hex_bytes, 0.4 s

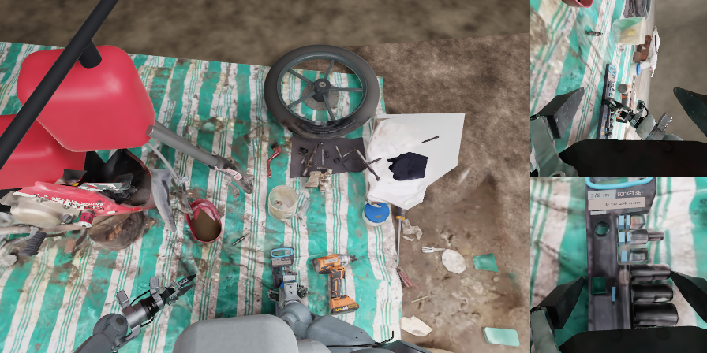R 51 1473 260, -5 88 47, 100 1 8, 101. L -268 1311 254, 76 32 57, 29 -95 14, 101. Camera 1485, -2 90 44, 100 2 0

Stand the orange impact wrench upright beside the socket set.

9CA8574D67C97B07F8000800800800800800800000
